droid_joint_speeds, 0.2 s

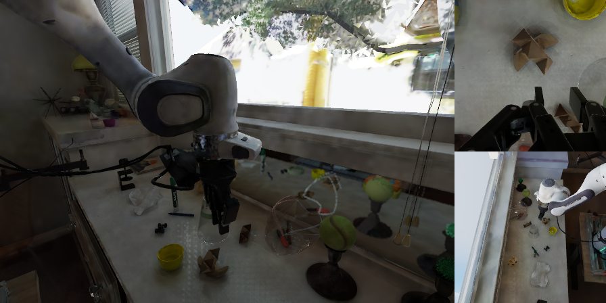R joints 1 -2 -14 -140 2 142 1, 476 -107 101, 6 2 -100, 25 97 3, 34. Camera 208 -444 396, 63 72 -28, 75 -66 -2

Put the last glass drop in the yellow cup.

[0.12, 0.76, -0.03, 0.81, 0.29, -0.08, 1.55, 0.61]
